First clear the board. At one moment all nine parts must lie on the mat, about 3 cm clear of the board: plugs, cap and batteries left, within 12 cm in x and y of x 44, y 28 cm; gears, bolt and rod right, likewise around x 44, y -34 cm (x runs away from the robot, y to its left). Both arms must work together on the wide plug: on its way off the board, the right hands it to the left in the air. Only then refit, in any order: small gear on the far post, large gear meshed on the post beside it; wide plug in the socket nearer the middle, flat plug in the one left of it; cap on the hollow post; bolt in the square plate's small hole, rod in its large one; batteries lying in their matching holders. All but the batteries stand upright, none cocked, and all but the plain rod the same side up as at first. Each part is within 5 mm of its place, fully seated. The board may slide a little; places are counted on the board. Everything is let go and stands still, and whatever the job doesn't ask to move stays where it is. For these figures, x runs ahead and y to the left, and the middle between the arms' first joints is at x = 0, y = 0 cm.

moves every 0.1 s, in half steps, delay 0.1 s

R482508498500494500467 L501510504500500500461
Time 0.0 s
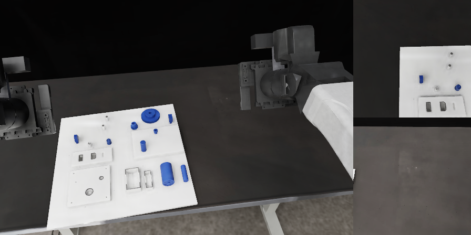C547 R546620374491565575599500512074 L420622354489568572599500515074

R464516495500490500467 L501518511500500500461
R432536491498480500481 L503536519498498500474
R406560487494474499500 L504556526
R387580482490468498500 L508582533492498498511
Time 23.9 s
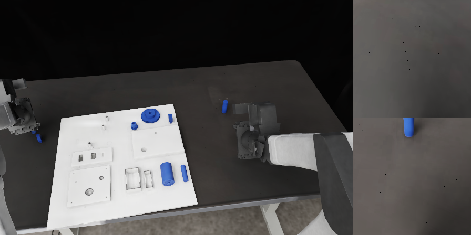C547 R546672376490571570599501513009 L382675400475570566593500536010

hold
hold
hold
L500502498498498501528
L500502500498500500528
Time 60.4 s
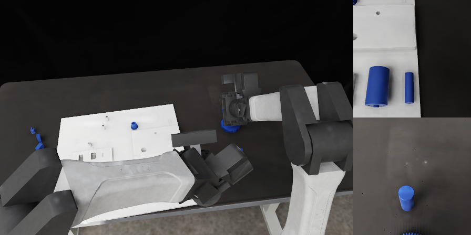C547 R542673407491570571599500513030 L508659341490570571599500514023

L496504499
hold
hold
hold
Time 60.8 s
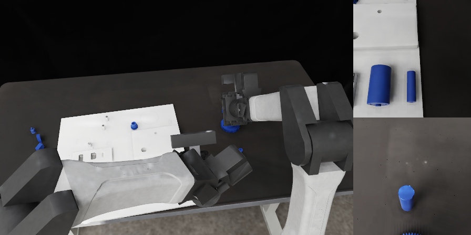C547 R542673407491570571599500513030 L508660340489570570599501514023

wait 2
R500500498500500500520 L503496519
R500500498500500500520 L505492536501498496500
R500500498500500500519 L503498561
L501500585504498493500
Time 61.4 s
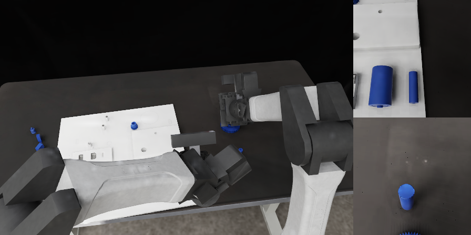C547 R542673407491570571599500513049 L507660342488570570599503514023

L509496570504500491500
R502470492504500501500 L513504569502502490500
R502440484506500501500 L517510572502504490500
R502434482508500502500 L523510564501506488500
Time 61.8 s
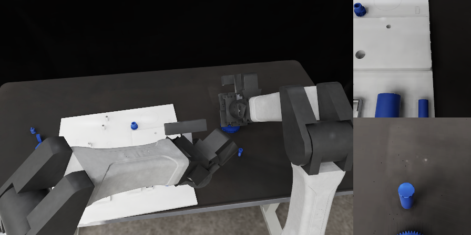C547 R542673406491571570599500513048 L503663353484570570598504518023

R500416475508496500500 L517518546501504490500
R498420467508494500500 L518520527501506490500
R499434456502492500500 L521522516500506492500
R499450454498492500500 L516528508500506494500
